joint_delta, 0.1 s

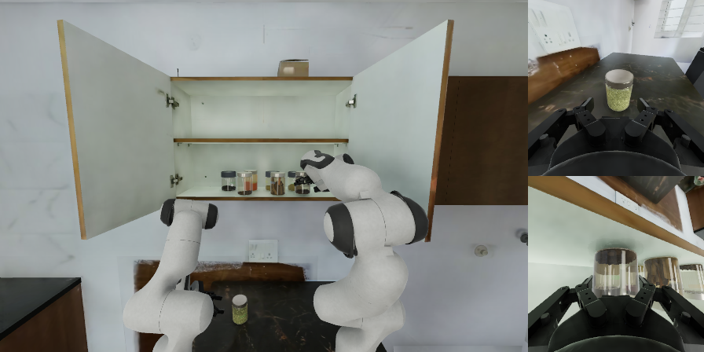R joints -10 -36 10 -131 57 146 76, 533 -220 725, 82 39 -42, -43 90 0, 77. L joints -6 35 21 -141 -96 103 130, 430 205 111, 30 -86 -40, -95 -31 -5, 85. Camera -577 21 919, 99 -3 -14, -3 -100 0

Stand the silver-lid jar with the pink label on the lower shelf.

R500500500500500500500476 L500500500500500500500501
